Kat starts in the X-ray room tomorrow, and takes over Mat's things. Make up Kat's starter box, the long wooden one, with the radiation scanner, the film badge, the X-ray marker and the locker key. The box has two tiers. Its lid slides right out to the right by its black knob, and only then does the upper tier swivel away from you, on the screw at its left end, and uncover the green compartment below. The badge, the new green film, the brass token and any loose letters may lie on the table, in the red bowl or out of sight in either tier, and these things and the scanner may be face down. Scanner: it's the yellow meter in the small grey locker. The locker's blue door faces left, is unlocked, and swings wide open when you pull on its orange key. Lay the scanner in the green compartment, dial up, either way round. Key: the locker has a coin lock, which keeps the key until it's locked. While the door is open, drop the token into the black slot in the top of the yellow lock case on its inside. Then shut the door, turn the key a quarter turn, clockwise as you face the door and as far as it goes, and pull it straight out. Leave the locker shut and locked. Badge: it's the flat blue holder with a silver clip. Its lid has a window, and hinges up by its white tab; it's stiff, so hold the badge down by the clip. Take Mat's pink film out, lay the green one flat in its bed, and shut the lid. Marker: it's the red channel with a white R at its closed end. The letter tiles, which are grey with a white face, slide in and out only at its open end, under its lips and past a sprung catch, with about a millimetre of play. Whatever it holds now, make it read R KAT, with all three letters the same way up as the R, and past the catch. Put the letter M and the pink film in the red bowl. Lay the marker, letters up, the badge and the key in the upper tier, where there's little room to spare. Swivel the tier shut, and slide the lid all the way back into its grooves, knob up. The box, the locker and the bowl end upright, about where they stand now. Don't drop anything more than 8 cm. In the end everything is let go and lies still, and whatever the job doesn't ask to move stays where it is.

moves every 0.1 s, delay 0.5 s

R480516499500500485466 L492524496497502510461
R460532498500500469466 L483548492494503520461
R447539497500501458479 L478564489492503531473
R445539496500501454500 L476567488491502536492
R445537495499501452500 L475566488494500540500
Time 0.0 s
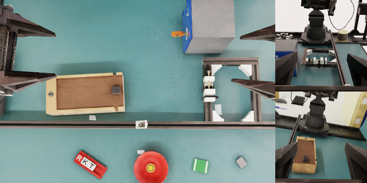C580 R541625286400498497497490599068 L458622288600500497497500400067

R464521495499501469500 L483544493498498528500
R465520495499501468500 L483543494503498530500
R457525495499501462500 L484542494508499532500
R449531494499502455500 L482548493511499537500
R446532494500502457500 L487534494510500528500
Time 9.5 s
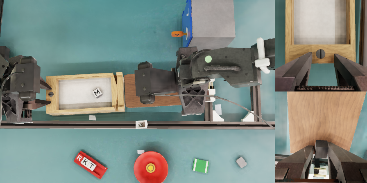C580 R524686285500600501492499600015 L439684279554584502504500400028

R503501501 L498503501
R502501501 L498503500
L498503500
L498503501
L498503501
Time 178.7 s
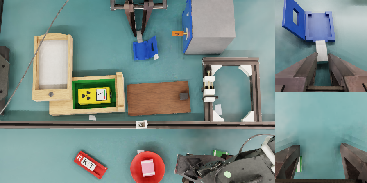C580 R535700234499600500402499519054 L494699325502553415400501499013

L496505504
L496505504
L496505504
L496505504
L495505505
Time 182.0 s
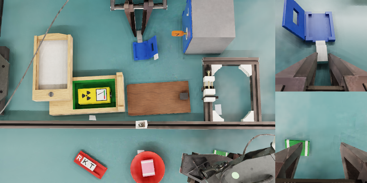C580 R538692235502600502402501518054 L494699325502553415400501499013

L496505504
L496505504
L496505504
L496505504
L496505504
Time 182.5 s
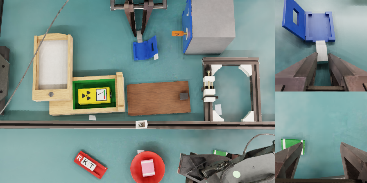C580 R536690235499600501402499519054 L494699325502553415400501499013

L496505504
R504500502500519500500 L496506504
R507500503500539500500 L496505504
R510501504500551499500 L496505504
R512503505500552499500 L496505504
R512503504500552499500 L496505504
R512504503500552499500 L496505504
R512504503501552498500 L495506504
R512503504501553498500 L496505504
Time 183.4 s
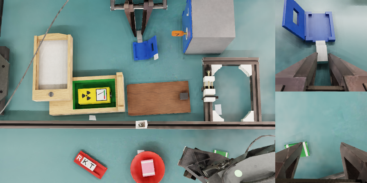C580 R536689236498600500417498556054 L494699325502553415400501499013

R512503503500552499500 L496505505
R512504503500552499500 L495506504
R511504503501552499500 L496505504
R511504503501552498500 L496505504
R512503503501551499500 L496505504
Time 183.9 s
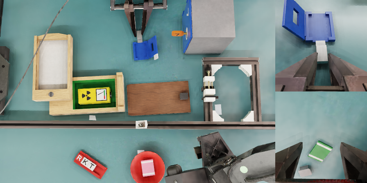C580 R539689237499600501490499600054 L494699325502553415400501499013

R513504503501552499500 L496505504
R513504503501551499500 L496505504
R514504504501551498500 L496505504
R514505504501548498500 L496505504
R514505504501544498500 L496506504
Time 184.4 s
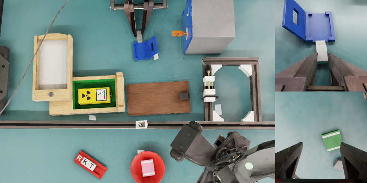C580 R542689238500600500570500572054 L494699325502553415400501499013

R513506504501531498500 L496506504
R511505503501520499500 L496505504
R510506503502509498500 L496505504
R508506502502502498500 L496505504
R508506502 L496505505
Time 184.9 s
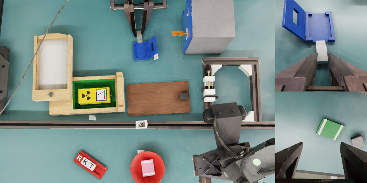C580 R545689239499600499600501504054 L494699325502553415400501499013

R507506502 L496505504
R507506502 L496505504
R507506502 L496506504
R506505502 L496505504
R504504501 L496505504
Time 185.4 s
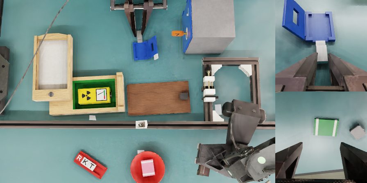C580 R546689239499600498598501480054 L494699325502553415400501499013

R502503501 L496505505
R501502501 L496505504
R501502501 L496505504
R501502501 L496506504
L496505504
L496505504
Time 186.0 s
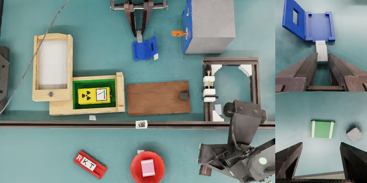C580 R548690240500600500598500480054 L494699325502553415400501499013

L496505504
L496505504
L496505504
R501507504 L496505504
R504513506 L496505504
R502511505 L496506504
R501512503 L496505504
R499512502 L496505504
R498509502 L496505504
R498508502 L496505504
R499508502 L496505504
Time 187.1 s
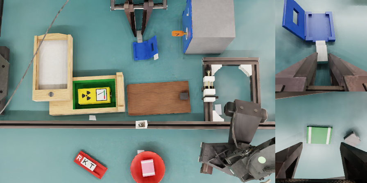C580 R549693241501600500598499480054 L494699325502553415400501499013

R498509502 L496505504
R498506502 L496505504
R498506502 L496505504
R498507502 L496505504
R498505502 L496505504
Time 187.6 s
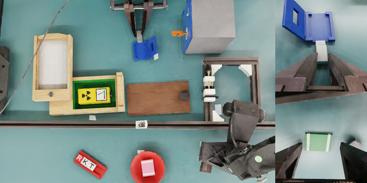C580 R550697241501600500598499480054 L494699325502553415400501499013

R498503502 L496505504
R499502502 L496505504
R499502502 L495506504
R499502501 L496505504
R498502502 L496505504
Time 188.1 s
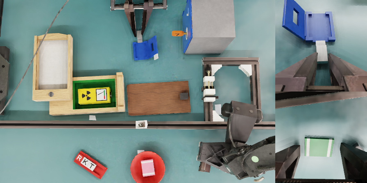C580 R549700241501600500598499480054 L494699325502553415400501499013

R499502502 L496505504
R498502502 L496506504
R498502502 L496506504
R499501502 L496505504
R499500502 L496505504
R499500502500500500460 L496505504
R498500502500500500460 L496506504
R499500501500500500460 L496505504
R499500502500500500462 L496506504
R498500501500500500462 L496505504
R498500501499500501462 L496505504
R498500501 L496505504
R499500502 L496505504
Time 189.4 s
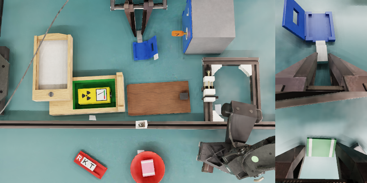C580 R549700241501600500598499480039 L494699325502553415400501499013

L496505504
L496505504
R499500502 L496505504
L496505504
R499500502 L496505504
R499500502 L496505504
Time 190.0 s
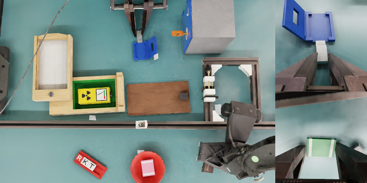C580 R549700241500600500598500481039 L494699325502553415400501499013

R499500502 L496506505
L496505504
L496506504
R499496502 L496506504
R499491502 L496505504
R496478504500496501490 L496505504
R494466506499493501490 L496505504
R483453517499484503490 L496506504
R473446528499477505490 L496505504
R464450540499472506490 L496505504
R460456546500469506490 L496505504
R457466551501467506490 L496505504
R454471553502465507490 L496505504
R453477556503463507490 L496505504
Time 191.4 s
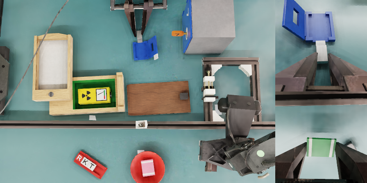C580 R547688247501600501600499501039 L494699325502553415400501499013

R453483557505462506490 L496505504
R453491557506462505490 L496505504
R453494557507463505490 L496506504
R453500557508464505490 L496505504
R452504558509465505490 L496505504
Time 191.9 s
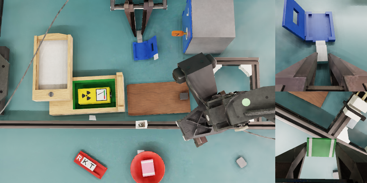C580 R532676267495600502587504549039 L494699325502553415400501499013

R452510556509467504490 L496505504
R453515555509469504490 L496505504
R460523548508473503490 L496505504
R465528541507478503490 L496505505
R475522527505485503490 L496505504
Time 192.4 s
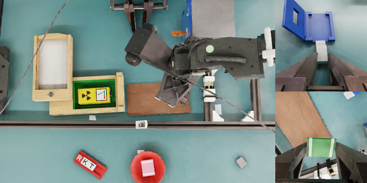C580 R512676293488599507536497593039 L494699325502553415400501499013

R483515515503491503490 L496505504
R487502507502496504490 L496505504
R490495504501499504490 L496505504
R491491503501500504490 L496505504
R491490502500500504490 L496505504
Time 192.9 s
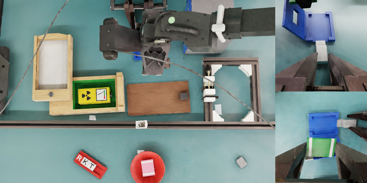C580 R499690312486598512495487599039 L494699325502553415400501499013

R491490502500500504490 L496506504
R492491502500500504490 L496505504
R494492502 L496505504
R496492502 L496505504
R497494502 L496505505
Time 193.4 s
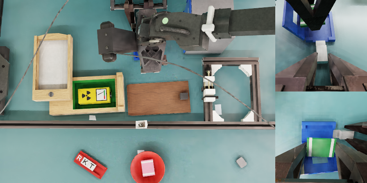C580 R498693313485598513492486599039 L494699325502553415400501499013

R498495501 L496505504
R498495501 L496505504
R499495500 L496505504
R499497500 L496505504
R500498500 L496505505
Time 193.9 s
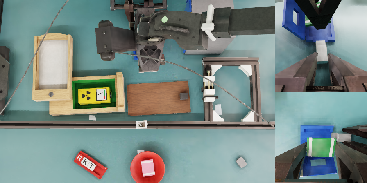C580 R496692314483598513492485599039 L494699325502553415400501499013

L496506505
L496506504
L496505504
L496506504
L496505504
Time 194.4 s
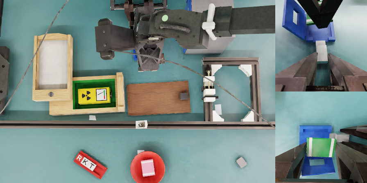C580 R495691314482598513492485599039 L494699325502553415400501499013

R500506500500501499490 L496505504
R499511499 L496505504
R498512499500502499490 L496505504
R499515499 L496505504
R501518499 L496505504
R501519499 L496505504
R502518498 L496505504
R503517499500500497490 L495506504
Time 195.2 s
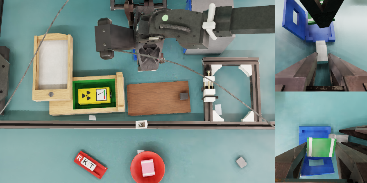C580 R495691314481597513493485599039 L494699325502553415400501499013

R503517498500501497490 L496506504
R503517498500500497490 L496505504
R503516498 L496505504
R504515497500500497490 L496505504
R504513497 L496505504
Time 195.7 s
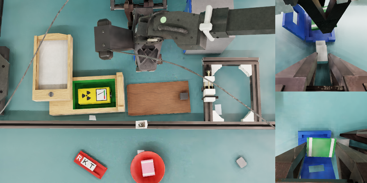C580 R494693314481597514494485599039 L494699325502553415400501499013

R504513497500500497490 L496505504
R504513497499500497490 L496505504
R504512496499501497490 L496505504
R504511498 L496505504
R503506498 L496505504
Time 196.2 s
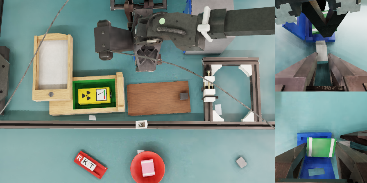C580 R494694315481597514494484599039 L494699325502553415400501499013

R502502498 L496505504
R501501498 L496505504
R501502499 L496505504
L496505504
L496505504
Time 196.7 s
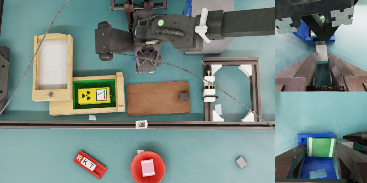C580 R494697315483597514494485599039 L494699325502553415400501499013

R502501498500499499490 L496505504
R504501497500500498490 L496505504
R506501496499499496490 L496505504
R507500495499500496490 L496506504
R505500496498500495490 L496505504
R504501497496499493490 L495506505
R503502499494499492490 L495505505
R503503500493500492490 L495506505
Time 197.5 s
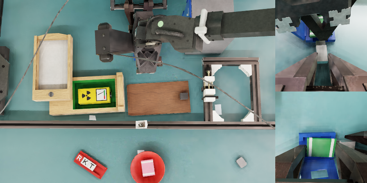C580 R495697314484598514494485599039 L494699325502553415400501499013

R502504501493500492490 L495506506
R502504500493500492490 L495505506
R501503501495500493490 L495506506
R500502501496500495490 L495506506
R499501502497500497490 L495505506
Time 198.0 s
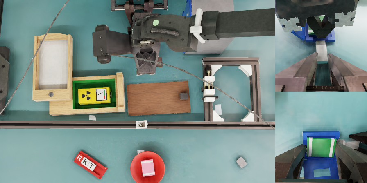C580 R496698313492599509492490599039 L495699324502553415400501498013

R499501502 L494506505
R498501502 L495505506
R499501502 L494506506
R499501502 L495505506
R499500502 L494505505
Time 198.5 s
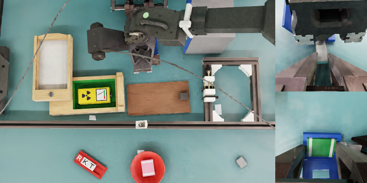C580 R496699313501600503491497600039 L495699324502553415400501498013

R499501502 L495505506
R499501502 L494505505
R499501502 L494506506
L495506506
R500501502 L494506505
L495505506
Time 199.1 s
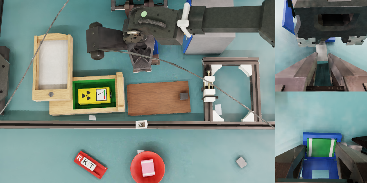C580 R496699313502600502491498600039 L495699324502553415400501498013

L495506506
L494505506
R499500502 L495505506
R499500502 L494506505
L494506505
R499499502 L495505506
L494506506
L495505506
R499500502500500500514 L495505506
R499499501500500500508 L495505506
R499500501500500500506 L495505506
L495506506
L495505506
L494506505
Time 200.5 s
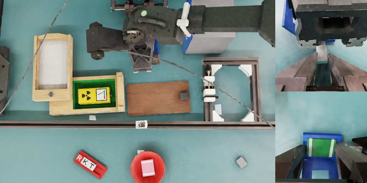C580 R496699313502600501491499600039 L495699324502553415400501499013

L495505505
L495505505
R499498500 L495506506
L495506506
L495505506
L495506506
L495506506
L495506506
L495505506
R500493500 L495505506
R500487499 L495505506
R500479496503500501500 L495505506
R498471494507500503500 L495505506
R502461488516499505500 L495505506
R508457483522499505500 L496506505
R521467486523498505465 L496505505
R533478493521498504465 L496505505
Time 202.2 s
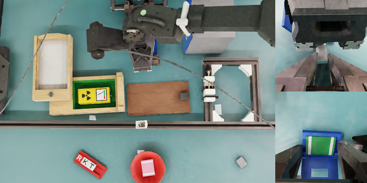C580 R497699313504600502491499600047 L495699324502553415400501499013

R540490502518499503479 L496505505
R543497507516500503500 L496505505
R529508506511499502500 L496505505
R515516502506499502500 L496505506
R502520500503499501500 L496505506
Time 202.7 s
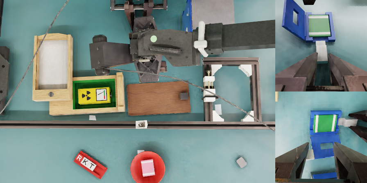C580 R503687308499596529490471595016 L494699324501553415400501499013

R495519500 L496505505
R490514498 L496506505
R484505498 L496505505
R481495498498500501500 L496505506
R482490499496500500500 L496505505
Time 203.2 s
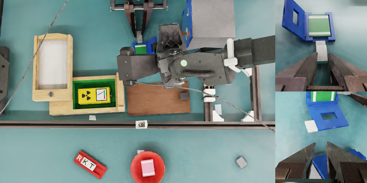C580 R513690310496591542492458590013 L494699324501553415400501499013

R480490499489501499500 L497505505
R477491502483501499500 L497504505
R477498504480502499500 L497505505
R477503505479503499500 L497505505
R479510503479503499500 L497505505
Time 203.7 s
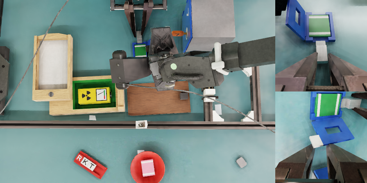C580 R507691308496591540490459591013 L494699324501553415400501499013

R481514502479502499500 L497504505
R485518502486502499500 L497504505
R489521503494502500500 L497504505
R494515501 L497505506
R497507501 L497505506
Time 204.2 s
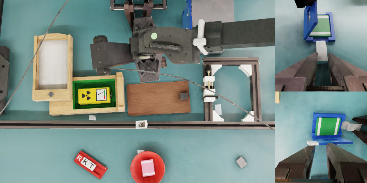C580 R497691308500599513489487598013 L494699324501553415400501499013

R497502500 L497505505
R498502500 L496505505
R499502500 L497504505
R499502500 L497505505
L497505506
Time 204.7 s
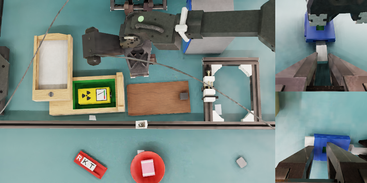C580 R494697309501600502490498599013 L494699324501553415400501499013

L497505505
R501502500 L497505505
L497505505
L497504506
R501497500 L496505506
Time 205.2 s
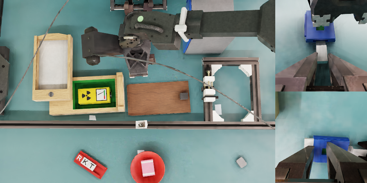C580 R493697309500600502490498599013 L494699324501553415400501499013

R501492500 L497505505
R501489500 L497505505
R500487500 L497505506
R498485500 L497504506
R498483500 L497504505
R498483500 L497504505
R497484500 L497504505
R497486500 L497504505
R497486500 L497503505500499501516
R497487500 L497503505500499501516
R497487501 L497502505500498501513
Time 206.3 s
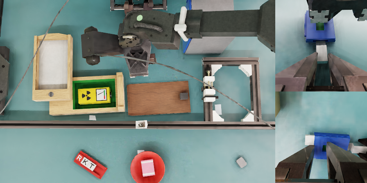C580 R494696309503600501490499599013 L494699324501553415400501499013

R498488500 L498501504
R498492500 L499501504
R499496500 L499501504
L499501504
L499501505
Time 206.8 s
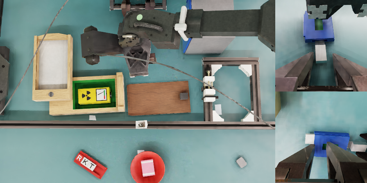C580 R494695309502600501490499599013 L494699325500553415400500500027

L498502504
L499501505
L499501505
L499501504
R516492483499498498527 L499490511
R532483465498496495527 L498479516
R543483451498493493516 L499473518507498503500
R547488443498491491500 L502469517514498503500
R550495444499490490500 L506472509532497504500
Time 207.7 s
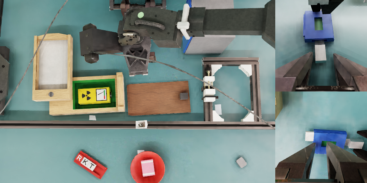C580 R493693309500600501490499599013 L494699325501552415400500499027

R551498445500490489500 L507479500545497505500
R552501447501490488500 L509485490548499501500
R552503447502490487500 L509487487546502496500
R552505447503489487500 L506489492534502494500
R553506448504489487500 L504489498523502493500
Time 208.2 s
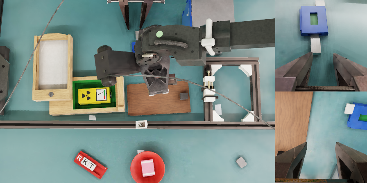C580 R508685291508600500481502598040 L491694330497566425401491496027

R553508448505489488500 L502491502512500495500
R553509449506489488500 L503491504505499496500
R553511450506489489500 L503492503502499498500
R553513451507490489500 L503492503
R550515455507492491500 L503492502
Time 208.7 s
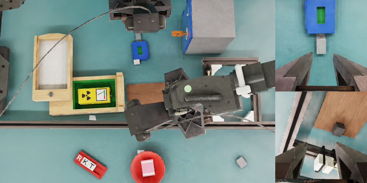C580 R529683267522597505466503594040 L494692325497597475400495494027

R547519459507492492500 L504492501
R536520472506495493500 L503493502
R526520484505497493500 L502495500
R515517496504499494500 L502496500
R509514503504500495500 L502498500
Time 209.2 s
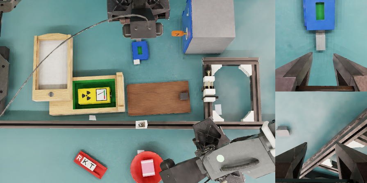C580 R548684244530594515453501588040 L494692326498598479400497493027

R507512504504500496500
R506512504503500497500
R507511504503500496500
R506511504503500497500
R506509503503500497500
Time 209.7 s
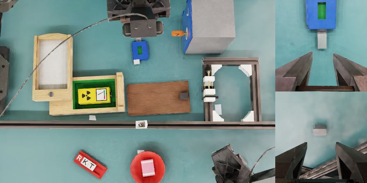C580 R557687235533592519448500586040 L494690326499598479400498493027

R504506502
R502503501
R501501502
hold
hold
hold
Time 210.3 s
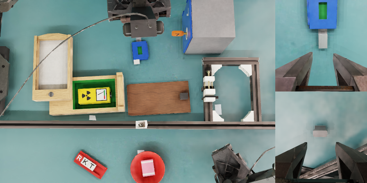C580 R558689235536591522449500586040 L494690326500598479400498493027

L499505497
L497511495500499500500
L496513493
L494513493
L495512492
L496512494
L495514494
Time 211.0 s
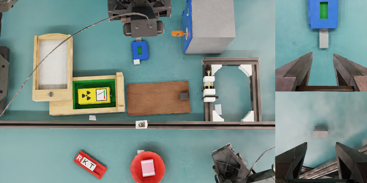C580 R559690236536591522449499586040 L495690326501598480400500492027

L495516494
L494516495
L494514495498500503500
L493513495498500503500
L493512496498500503500
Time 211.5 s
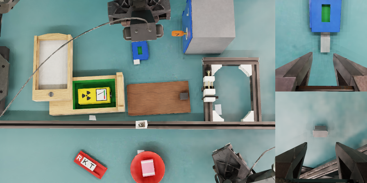C580 R559690236536591522449499586040 L495693325503598481400501491027

L493512496499501503500
L493512497499501503500
L494510497
L497506498
L498503498
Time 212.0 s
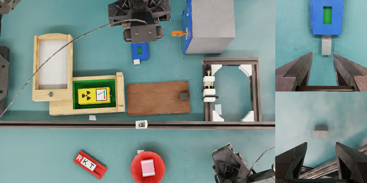C580 R559690236536591522449499586040 L495694325503598480400502491027

hold
hold
hold
hold
hold
